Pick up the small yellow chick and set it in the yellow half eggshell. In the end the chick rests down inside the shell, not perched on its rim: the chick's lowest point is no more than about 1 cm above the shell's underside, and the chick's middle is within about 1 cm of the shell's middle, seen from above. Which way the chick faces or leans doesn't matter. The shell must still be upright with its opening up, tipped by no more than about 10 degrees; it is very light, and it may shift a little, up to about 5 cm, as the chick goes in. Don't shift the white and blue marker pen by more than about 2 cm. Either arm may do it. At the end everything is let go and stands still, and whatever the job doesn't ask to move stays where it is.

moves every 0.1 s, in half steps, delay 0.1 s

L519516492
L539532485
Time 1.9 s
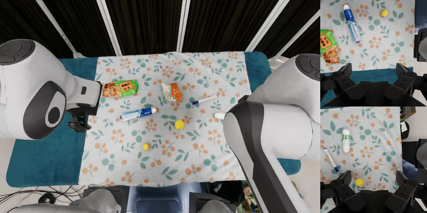C569 R564644286502600497492497400085e553558170 L439644297502600499493499400085e429558180

L560550475500500500493
L578566468500498500493
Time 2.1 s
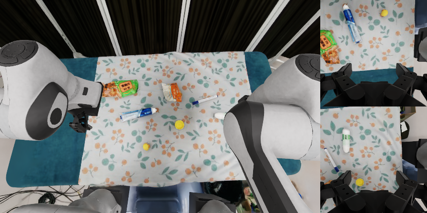C569 R564644286502600497492497400085e553558170 L440646297501600499492499400085e429558180

L585572463500498498493
L583574463
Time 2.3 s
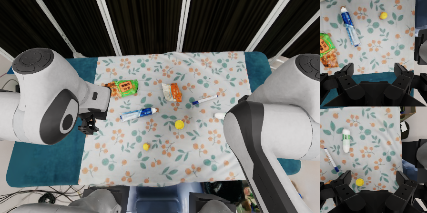C569 R564644286502600497492497400085e553558170 L445650295500600499492499400078e429558180

L579576464
L578576466
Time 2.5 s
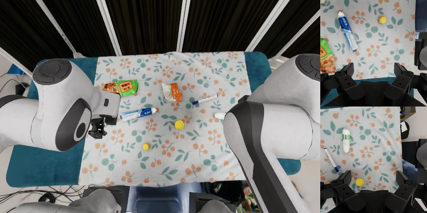C569 R564644286502600497492497400085e553558170 L451655293500600499492499400078e429558180

L576578466500496498492
L576582468498496500492
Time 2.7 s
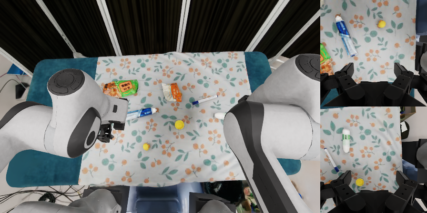C569 R564644286502600497492497400085e553558170 L456659291501600500492500400078e428558180

L574584470498496500492
L574588470496498498495
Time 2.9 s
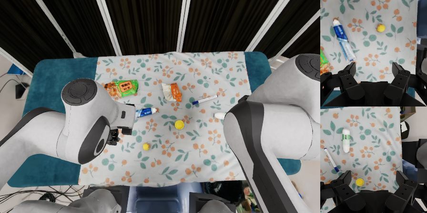C569 R564644286502600497492497400085e553558170 L460664289500600501492501400070e428558181

L572592472
L570594473496496498500
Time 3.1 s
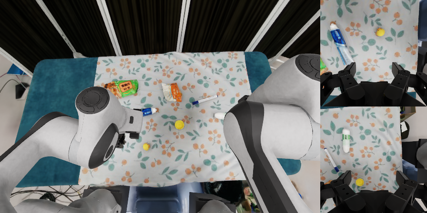C569 R564644286502600497492497400085e553558170 L465669287500600502491502400068e429557184

L566598473494496498500
L564600471494496500500
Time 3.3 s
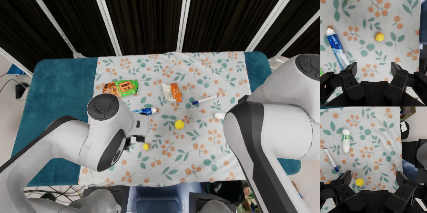C569 R564644286502600497492497400085e553558170 L469675285500600502491502400065e430555188

L562600471494496498500
L548578476494496498500
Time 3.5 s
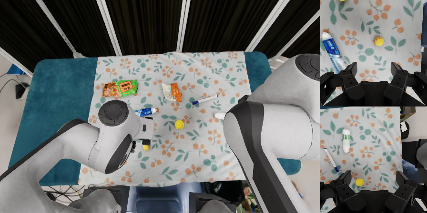C569 R564644286502600497492497400085e553558170 L473681284500600502491502400065e432553194

L540574479494496498492
L533568481494496498492
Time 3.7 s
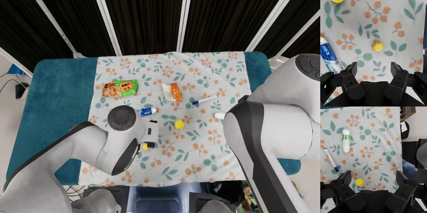C569 R564644286502600497492497400085e553558170 L476686283500600502491502400065e434552200

L531564484496496498493
L529560484496496498500
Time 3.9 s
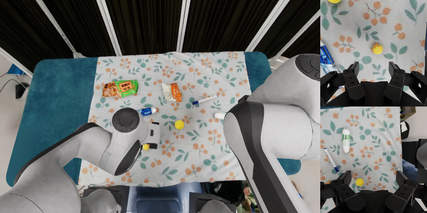C569 R564644286502600497492497400085e553558170 L478690282500600502491502400058e436551204

L525552484496496498500
L519546485496496498500
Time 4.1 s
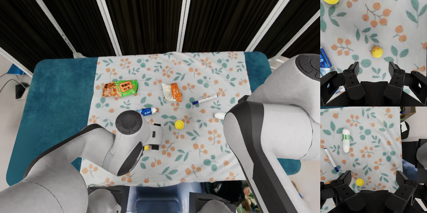C569 R564644286502600497492497400085e553558170 L479694282500600502491502400058e438551209

L515540489
L511536489
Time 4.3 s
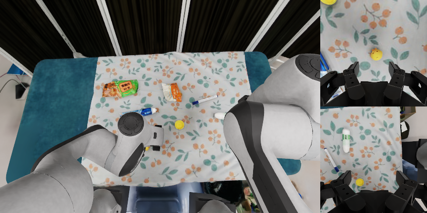C569 R564644286502600497492497400085e553558170 L480696281500600501491501400058e439550212

L511536491
L509536491
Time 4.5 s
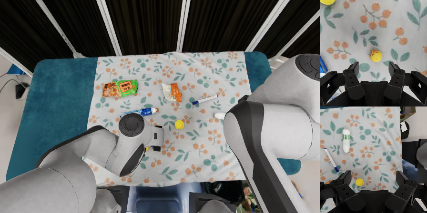C569 R564644286502600497492497400085e553558170 L481697281501600501492501400058e440550214

L507536491
L506532494
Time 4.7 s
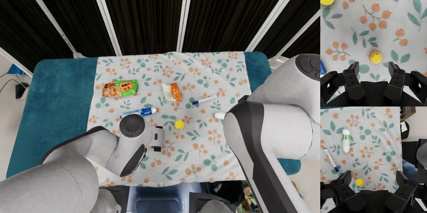C569 R564644286502600497492497400085e553558170 L481699281501600501492501400058e441551216

L504526494
L502520496
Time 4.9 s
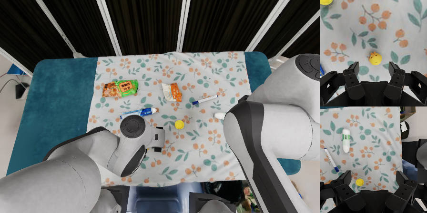C569 R564644286502600497492497400085e553558170 L481700280501600501492501400058e441551218

L502516498
L502514498
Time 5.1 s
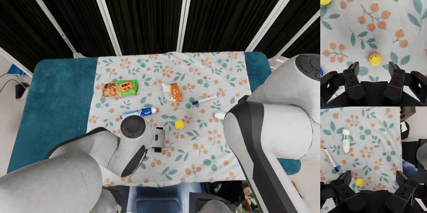C569 R564644286502600497492497400085e553558170 L482701280501600501492501400058e441551218

L502512498
L502512498
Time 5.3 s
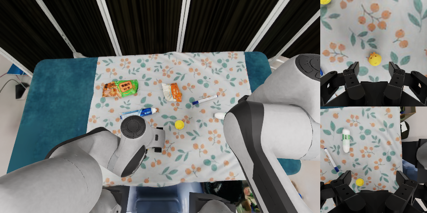C569 R564644286502600497492497400085e553558170 L482701280501600501493501400058e442551219

L502510500
L502506502
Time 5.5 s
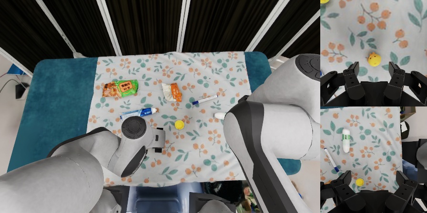C569 R564644286502600497492497400085e553558170 L482702280501600501493501400058e442551220

hold
hold
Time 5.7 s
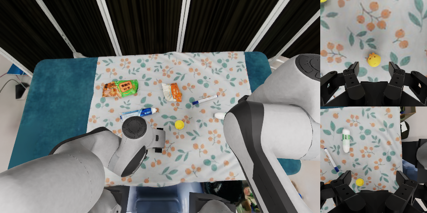C569 R564644286502600497492497400085e553558170 L482703280500600500493500400058e442551221

hold
hold
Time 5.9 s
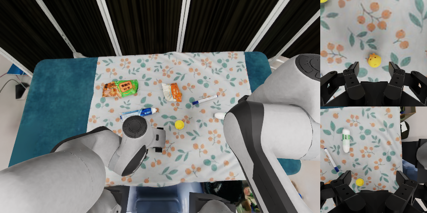C569 R564644286502600497492497400085e553558170 L482703280501600500493500400058e443551222

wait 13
L498514496
L500526496
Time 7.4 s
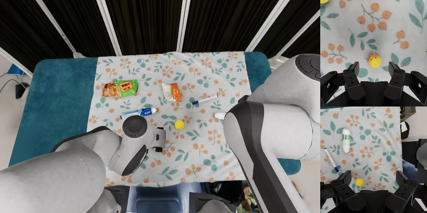C569 R564644286502600497492497400085e553558170 L482703280501600500493500400058e443551222

L500536496
L504542496
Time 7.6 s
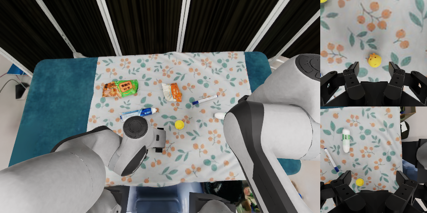C569 R564644286502600497492497400085e553558170 L482703280500600501493501400058e443551222

L506544496
L508544495
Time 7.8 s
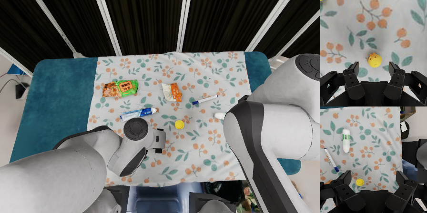C569 R564644286502600497492497400085e553558170 L481705280499600501492501400058e443551224

L508540497
L508538499
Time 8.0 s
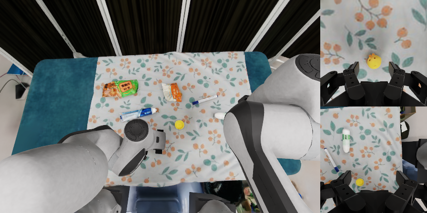C569 R564644286502600497492497400085e553558170 L481707280499600501492501400058e444552227

L508536501
L508532503
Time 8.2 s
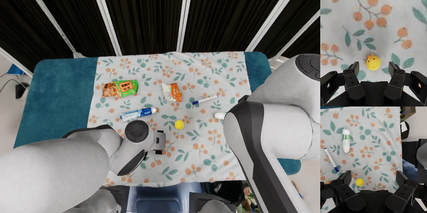C569 R564644286502600497492497400085e553558170 L481709279499600501492501400058e444552230

L508526505
L508520505
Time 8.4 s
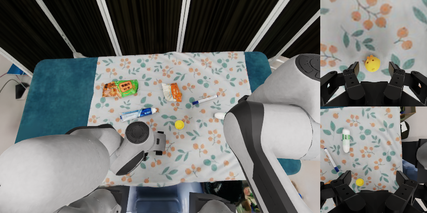C569 R564644286502600497492497400085e553558170 L481710279499600501492501400058e445553232

L509516507
L507514508
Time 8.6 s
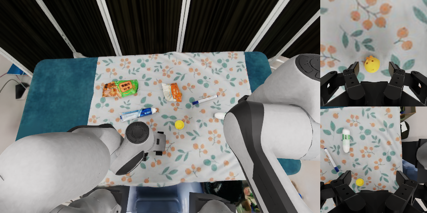C569 R564644286502600497492497400085e553558170 L481710279499600501492501400058e445553233

L507514508
L506514506
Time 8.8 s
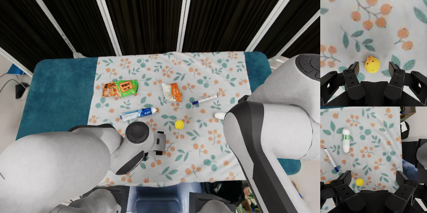C569 R564644286502600497492497400085e553558170 L482711279499600501492501400058e445553233

L504512504
L504508502
